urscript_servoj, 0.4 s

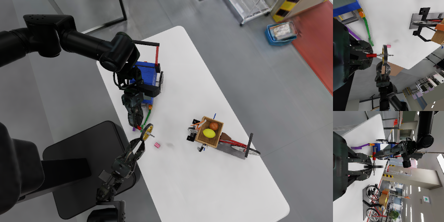R joints -17 -58 79 -111 -25 -22 -35, 365 -70 140, 82 55 -16, 57 -81 13, 12. L joints -58 34 -63 -88 68 71 -34, 373 4 133, -26 -68 -68, -68 -37 63, 16. Camera 449 -166 899, 10 22 -97, 91 -42 0
servoj([-0.3024, -1.0185, 1.3764, -1.9411, -0.4300, -0.3798, -0.6167]) # right
rq_move(222) # right
servoj([-1.0146, 0.5999, -1.0937, -1.5402, 1.1831, 1.2355, -0.5868]) # left
rq_move(212) # left

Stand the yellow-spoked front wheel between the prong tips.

servoj([-0.3024, -1.0185, 1.3763, -1.9408, -0.4297, -0.3783, -0.6165]) # right
rq_move(255) # right
servoj([-0.9555, 0.7275, -1.0844, -1.6614, 1.1997, 1.2059, -0.5891]) # left
rq_move(255) # left
